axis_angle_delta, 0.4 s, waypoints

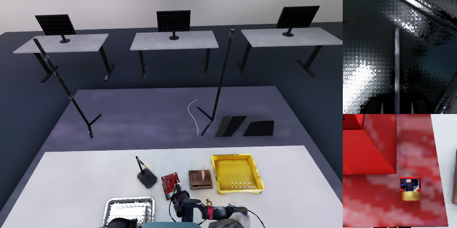R 303 -31 102, 61 20 -77, 32 -95 0, 7. L 104 277 17, 32 -42 -85, -80 -60 0, 25. Camera -84 -27 1337, 69 3 -73, 1 -100 -3

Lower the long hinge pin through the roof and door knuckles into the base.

right gripper: 0.0
left position: 0.1 -0.1 0.0; rotation: 0.59 -0.43 0.68 0.2; gripper: 2.4
